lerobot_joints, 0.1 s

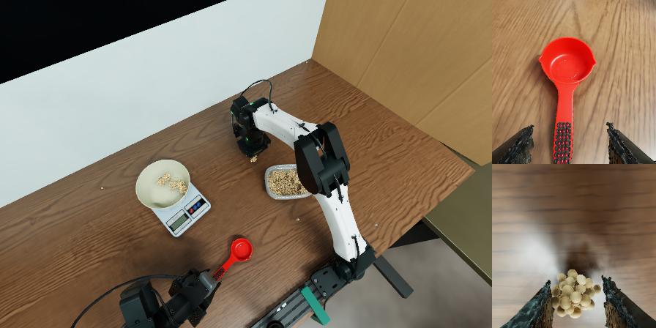R joints 2 139 113 -64 0 0, 466 -245 32, 1 0 -100, 0 -100 0, 30. L joints -12 64 24 -23 49 53, 183 83 108, 14 -79 -59, -98 -21 5, 37. Camera 138 9 771, 37 -25 -89, -55 -83 1
{"right_j1.pos": 2.0, "right_j2.pos": 138.7, "right_j3.pos": 112.9, "right_j4.pos": -64.0, "right_j5.pos": 0.2, "right_j6.pos": 0.4, "right_grip.pos": 32, "left_j1.pos": -11.9, "left_j2.pos": 63.5, "left_j3.pos": 23.6, "left_j4.pos": -23.4, "left_j5.pos": 49.3, "left_j6.pos": 52.9, "left_grip.pos": 40}

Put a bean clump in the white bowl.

{"right_j1.pos": 2.1, "right_j2.pos": 138.9, "right_j3.pos": 110.7, "right_j4.pos": -63.0, "right_j5.pos": 0.2, "right_j6.pos": 0.0, "right_grip.pos": 33, "left_j1.pos": -11.8, "left_j2.pos": 63.1, "left_j3.pos": 24.4, "left_j4.pos": -22.8, "left_j5.pos": 50.0, "left_j6.pos": 53.5, "left_grip.pos": 41}
